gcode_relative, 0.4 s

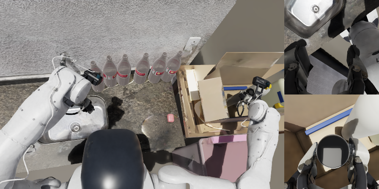R 396 -731 285, 64 -31 -70, -44 -90 0, 51. L 332 102 404, 1 -1 -100, -58 -81 0, 65. Camera 102 -21 1194, 32 -15 -94, -8 -99 13

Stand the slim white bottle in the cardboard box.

T1 G91 G1 X0.0 Y0.1 Z-6.2 A0.0 B0.0 C0.0 S10.6
T2 G91 G1 X0.0 Y0.0 Z0.0 A0.0 B0.0 C0.0 S65.6
